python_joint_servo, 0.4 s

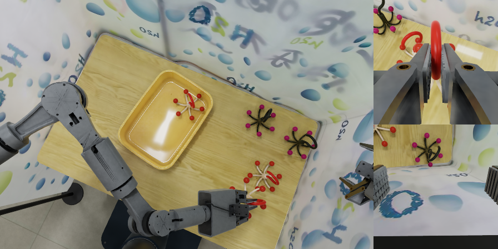R joints 37 106 37 98 -97 -70 35, 474 -384 394, 31 2 -95, 95 -3 30, 81. L joints -4 105 2 -94 -35 54 -81, 287 -233 260, 29 -66 -70, -92 -39 -1, 8. Camera 316 -22 969, 15 6 -99, 39 -92 0
right.servo_j([0.642, 1.848, 0.652, 1.704, -1.689, -1.213, 0.615])
right.gripper.move(0.081)
left.servo_j([-0.075, 1.831, 0.038, -1.634, -0.609, 0.937, -1.420])
left.gripper.move(0.008)

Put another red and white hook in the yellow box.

left.servo_j([0.096, 1.776, -0.150, -1.712, -0.488, 1.272, -1.457])
left.gripper.move(0.000)
